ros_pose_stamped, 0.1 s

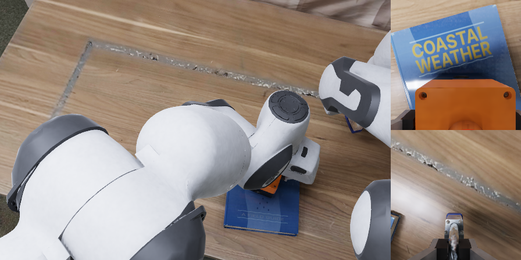R 650 -234 120, 4 2 -100, 44 -90 0, 9. L 475 -53 76, 0 0 -100, -14 -99 0, 75. Camera 71 8 1038, 43 11 -90, 24 -97 0
right_pose: {position: {x: 0.6502, y: -0.2341, z: 0.1204}, orientation: {x: -0.974, y: -0.228, z: -0.020, w: 0.004}}
right_gripper: {position: 0.0088}
left_pose: {position: {x: 0.4747, y: -0.0526, z: 0.0761}, orientation: {x: -0.997, y: 0.071, z: 0.002, w: 0.001}}
left_gripper: {position: 0.0754}

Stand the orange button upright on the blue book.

right_pose: {position: {x: 0.6513, y: -0.2341, z: 0.1225}, orientation: {x: -0.974, y: -0.227, z: -0.021, w: 0.003}}
right_gripper: {position: 0.0000}
left_pose: {position: {x: 0.4701, y: -0.0516, z: 0.0924}, orientation: {x: -0.997, y: 0.072, z: 0.002, w: 0.000}}
left_gripper: {position: 0.0780}
